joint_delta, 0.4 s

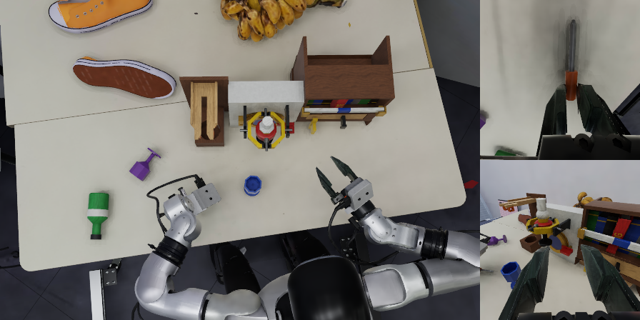R joints -2 -93 23 -59 67 -14 -38, 263 -105 205, 91 41 -9, 41 -91 0, 38. L joints -45 73 -46 -16 -4 57 -68, 246 226 21, 3 -7 -100, -95 -32 -1, 13. Camera 140 118 1106, 19 -4 -98, -21 -98 0

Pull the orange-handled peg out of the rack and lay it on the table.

R500500500500500500500501 L514489499505504493520487
